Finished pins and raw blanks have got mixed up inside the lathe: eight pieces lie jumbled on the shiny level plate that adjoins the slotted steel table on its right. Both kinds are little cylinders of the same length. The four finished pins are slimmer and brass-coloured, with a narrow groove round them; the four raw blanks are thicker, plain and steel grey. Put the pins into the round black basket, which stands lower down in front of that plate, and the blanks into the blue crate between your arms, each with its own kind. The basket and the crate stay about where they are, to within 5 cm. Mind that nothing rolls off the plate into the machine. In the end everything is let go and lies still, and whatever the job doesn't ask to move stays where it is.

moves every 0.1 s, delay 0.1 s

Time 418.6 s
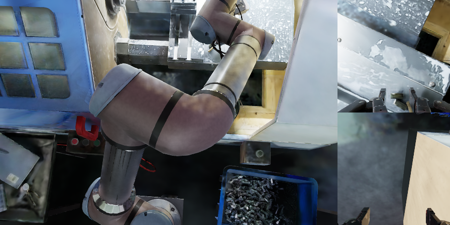C576 R693654297503588548400500505087 L534749379501600500536499407040

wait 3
L500502500500500500491
L500504500500500501491
L500506500500500501491
L500508499
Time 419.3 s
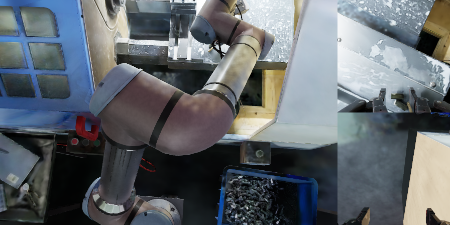C576 R693654297503588548400500505087 L534750379501600500535500407033

L500510499
L500511499
L500511499
L500511499
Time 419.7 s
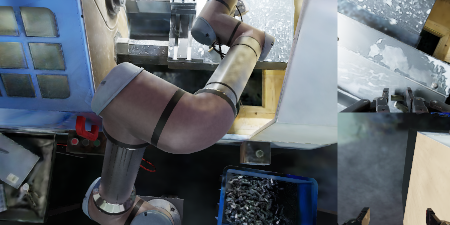C576 R693654297503588548400500505087 L534752379500600500535500406031

L500509499
L500508499
L500506500
L500504500
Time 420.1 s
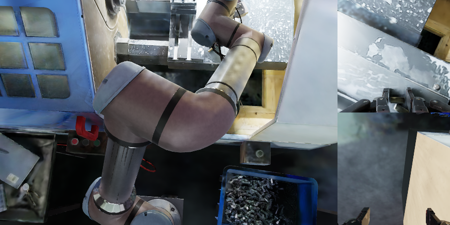C576 R693654297503588548400500505087 L534754379500600500535500406031

L500503500
hold
L500501500500501501469
L500501500500501501469
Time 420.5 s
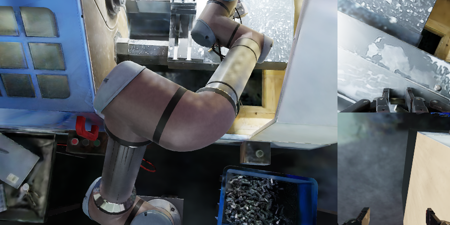C576 R693654297503588548400500505087 L534755379500600500535500406031

L500500499500501501469
hold
L500500499500500500477
L500500499500500500477
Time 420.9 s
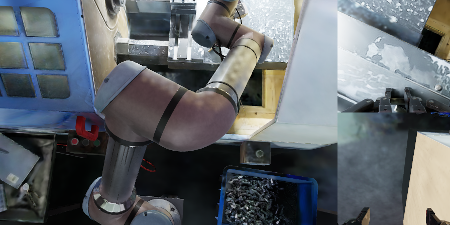C576 R693654297503588548400500505087 L534755379499600500535500406023

L500500499500500500477
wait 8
L500495499
L500490499
L500484499499500496490
L501478499499500492490
L501479501499500491490
L501484501500500493490
L500489501500500495490
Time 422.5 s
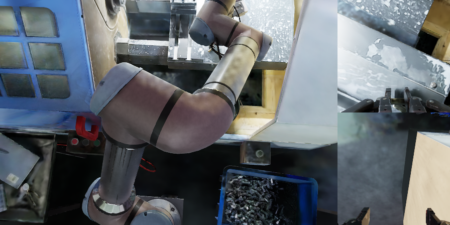C576 R693654297503588548400500505087 L534751378504600499535497406023

L500493501
L500495501
L500496501
L500497501
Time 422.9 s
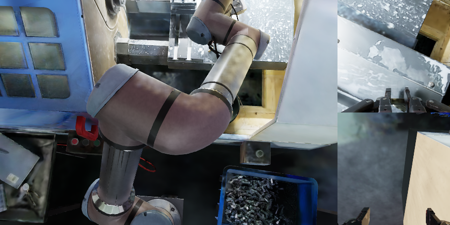C576 R693654297503588548400500505087 L534750378507600499534497406023

L500498501
hold
hold
hold
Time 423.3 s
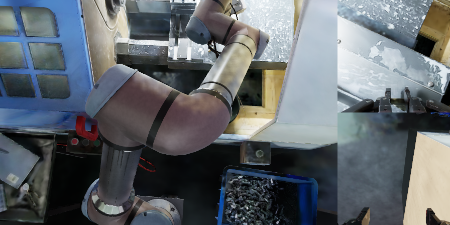C576 R693654297503588548400500505087 L534749379507600499534497406023

hold
L502499496500501501490
L506497485500505501490
L512494468501511501490
L518491445501519501490
L522489424501526501490
L523488403501533502490
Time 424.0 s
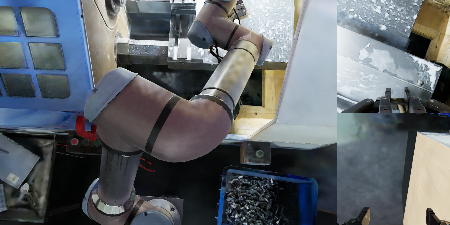C576 R693654297503588548400500505087 L537747370506600499525498403023

L520489384501539502490
L513492370502544502490
L507495396501535502490
L498499390502538502490
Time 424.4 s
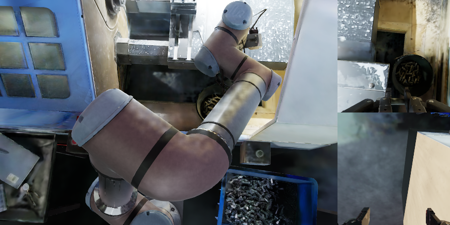C576 R693654297503588548400500505087 L542744347505600499497499400023

L488504386501540502490
L478510376502545502490
L479510401501536502490
L471514401501537502490
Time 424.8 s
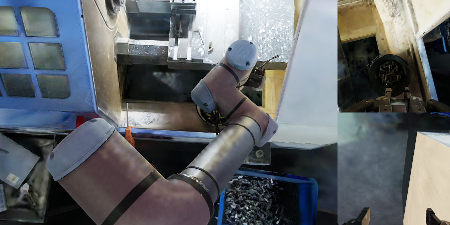C576 R693654297503588548400500505087 L541744320503600499465500406023

L464519404501537502490
L457523404501539502490
L452526409501539502490
L452527420501536502490
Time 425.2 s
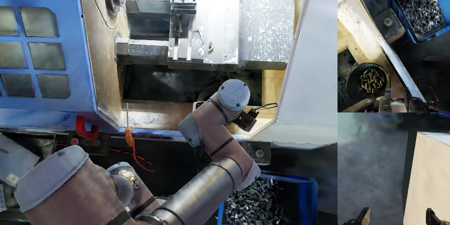C576 R693654297503588548400500505087 L532749293501600500434500425023

L457525436501530501490
L466520453500522501490
L477514470500514501490
L486509483500508501490
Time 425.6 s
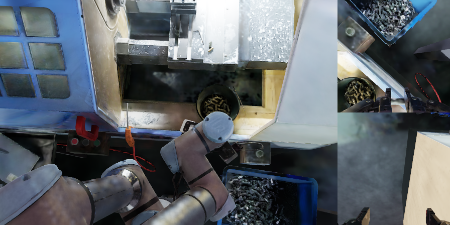C576 R693654297503588548400500505087 L523754279500600500419500442023

L492505491500504501490
L496503495
L497502497
L498502498
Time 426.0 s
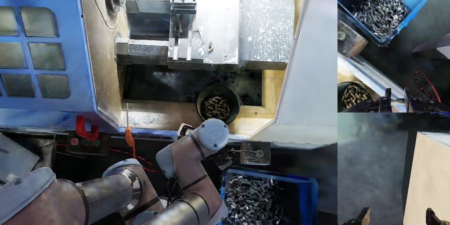C576 R693654297503588548400500505087 L521755277500600500417500445023

L498501499
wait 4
L504501500500501500490
L514503500500504499490
L529508500500508499490
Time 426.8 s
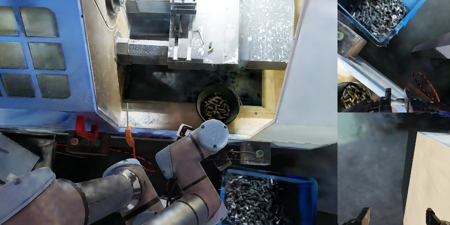C576 R693654297503588548400500505087 L521755276499600500416499445023

L549514498500513499490
L568523494500518499490
L586533487500523500490
L600544477500528500490
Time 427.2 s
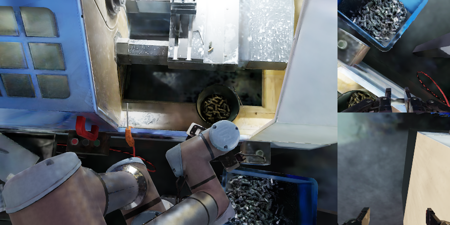C576 R693654297503588548400500505087 L533759276500600500411500455023

L609557465500532500490
L586548469500525500490
L587558459500527500490
L586569447500529500490
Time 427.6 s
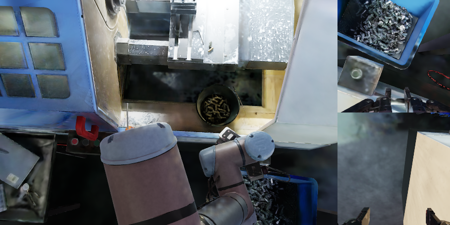C576 R693654297503588548400500505087 L554770270499600500403500475023

L587584433500533499490
L568570443500526499490
L562578434500527499490
L552585427500528500490
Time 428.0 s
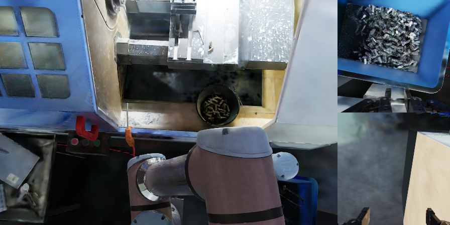C576 R693654297503588548400500505087 L573786257500600500400500499023

L545594420500530500490
L532576435500524500490
L523577435500523500490
L515574439500522500490
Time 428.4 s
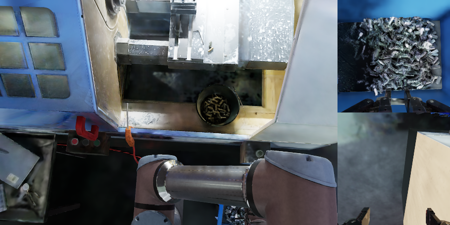C576 R693654297503588548400500505087 L585806240500600500402500521023

L509572441500521500490
L504565448500519500490
L501551460500514499490
L499534474500509499490
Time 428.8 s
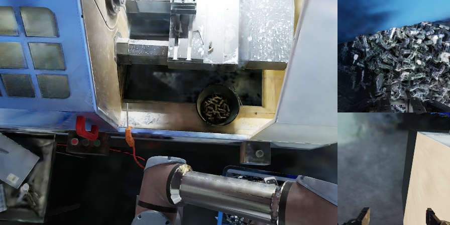C576 R693654297503588548400500505087 L587823227499600500407499538023

L499520484500505499490
L500511492
L500505496
L501503498
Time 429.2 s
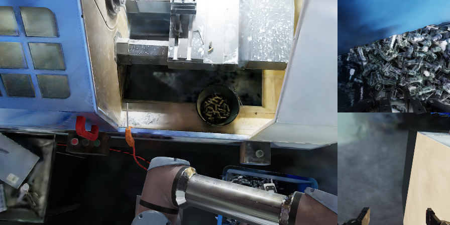C576 R693654297503588548400500505087 L587829222500600500410500543023

L501502499
hold
hold
hold
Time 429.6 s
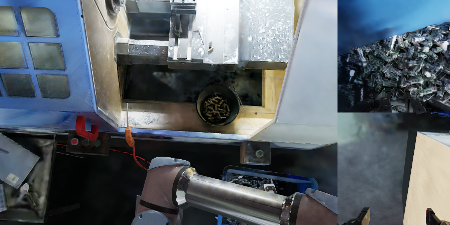C576 R693654297503588548400500505087 L587830222500600500410500543023

hold
hold
L500499500500500500517
L500498500500500500517
L500496500500500501517
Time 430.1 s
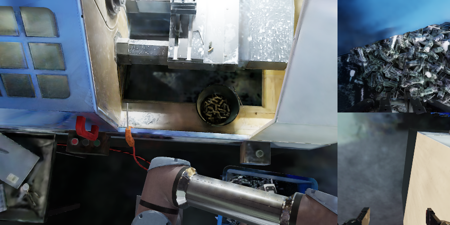C576 R693654297503588548400500505087 L587830221500600500410500543023

L500493500500500500517
L500493500500500500512
L500494500
L499496500
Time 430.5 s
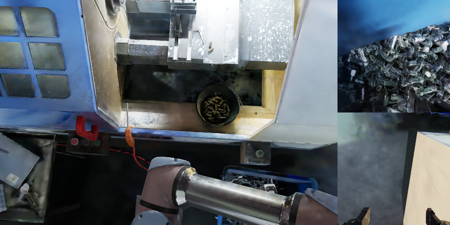C576 R693654297503588548400500505087 L587829221500600500410500544040

L499498500
hold
hold
hold
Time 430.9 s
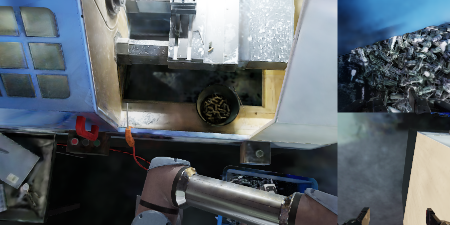C576 R693654297503588548400500505087 L587828221500600500410500544040

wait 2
L501496503
L501486511500498500500
L499469524500496500500
L495450540500494501500
L488431555500491501500
L477415569500489500500
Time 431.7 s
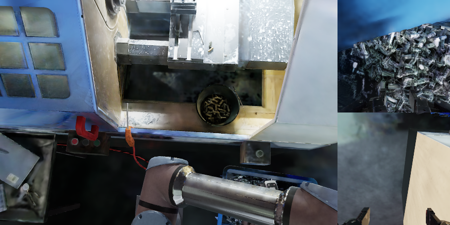C576 R693654297503588548400500505087 L587820228500600500408500540040

L463404579500487500500
L467424564500490500500
L454422566500489500500
L440422567500488500500
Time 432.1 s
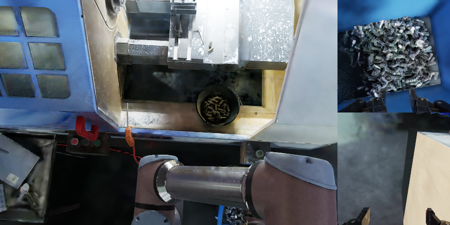C576 R693654297503588548400500505087 L581801243500600500405500532040

L424418569500486500500
L436436554500489500500
L427439549500488500500
L421445543500489500500
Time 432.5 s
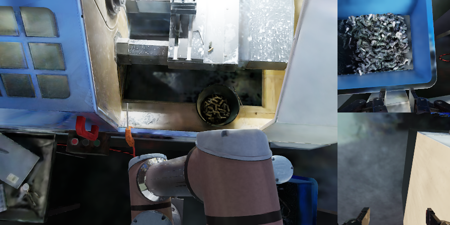C576 R693654297503588548400500505087 L564781260500600500402500521040

L415449538500488500500
L416455532500489500500
L425465524500490501500
L442476515500493501500
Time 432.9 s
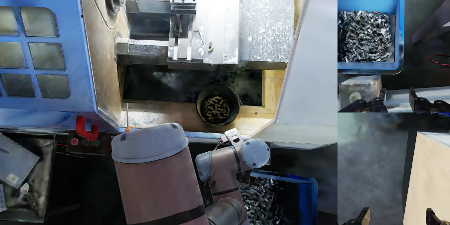C576 R693654297503588548400500505087 L545769269501600500401500512040

L461485509500495501500
L477492504
L488496502
L494499501
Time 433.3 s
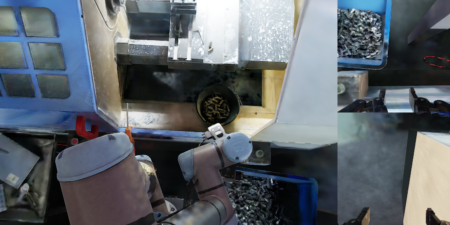C576 R693654297503588548400500505087 L536765270500600500400500508040

L497500501
L498500501
hold
hold
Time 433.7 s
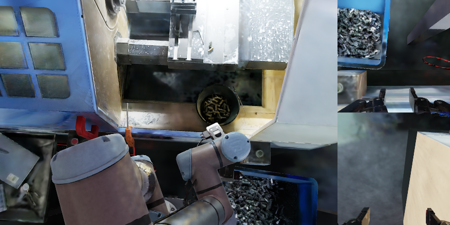C576 R693654297503588548400500505087 L535765271500600500400500508040

hold
L503499504
L511495515500501499500
L522490534501501498500
L533485558502502497500
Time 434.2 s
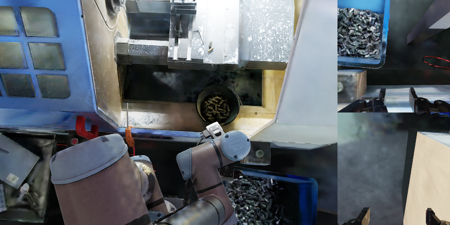C576 R693654297503588548400500505087 L536764273500600501400500508040

L539479584503503497500
L540474611504503497500
L530479594504503498500
L523476612505503498500
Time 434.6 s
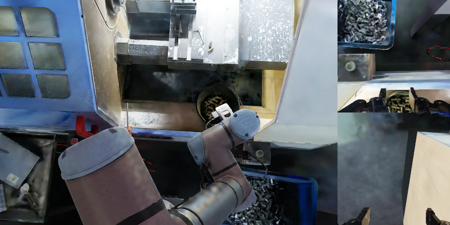C576 R693654297503588548400500505087 L546759293503600503401502510040

L512475629506503498500
L507480606505502499500
L495478624505503499500
L481477635506503500500
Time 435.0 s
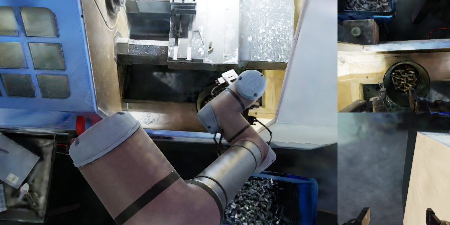C576 R693654297503588548400500505087 L549755317504600507401503512040

L481481609504502500500
L468480618505502501500
L458481617505502501500
L449482616505502502500
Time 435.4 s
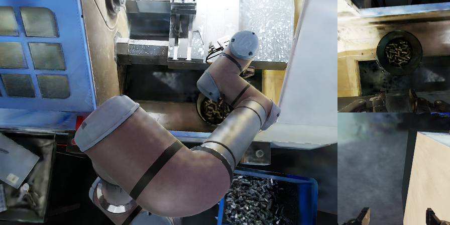C576 R693654297503588548400500505087 L543749349504599511401502515040

L447484605505502502500
L455488581504502502500
L468492554
L481496531
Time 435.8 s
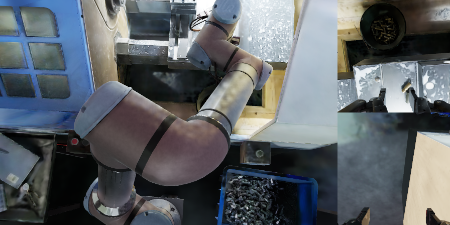C576 R693654297503588548400500505087 L532745370503599515401500516040

L491498516
L496500508
L499500504
L500501502
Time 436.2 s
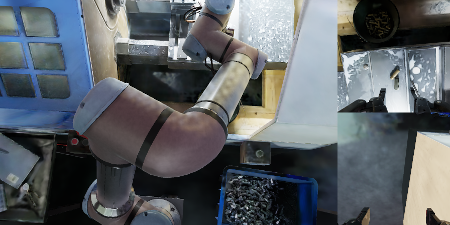C576 R693654297503588548400500505087 L528744376502599516401500517040

hold
hold
hold
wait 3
L501499500500500499477
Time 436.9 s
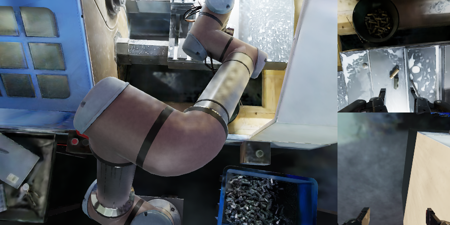C576 R693654297503588548400500505087 L528745376502599516401499517040

L501499500500500499477
L501499500500500499477
hold
L500499501500500500491
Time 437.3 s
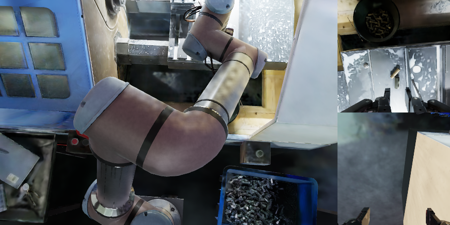C576 R693654297503588548400500505087 L529745376503599516401500517017

hold
L499502501
L499506501
L499509501
L500513501
L500515500
